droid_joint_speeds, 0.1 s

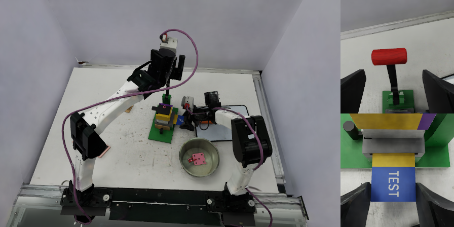R joints 12 106 59 -7 -52 -49, 365 -103 60, 17 85 -49, 98 -19 2, 56. L joints -43 118 122 -28 -29 -9, 481 -29 311, 92 -18 -34, -21 -98 -4, 76. Camera -152 -48 935, 54 1 -84, 3 -100 1

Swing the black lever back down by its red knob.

[0.00, 0.00, -0.01, 0.02, -0.01, 0.00, 0.84, 0.01, 0.04, 0.10, -0.07, 0.00, -0.05, 0.16]
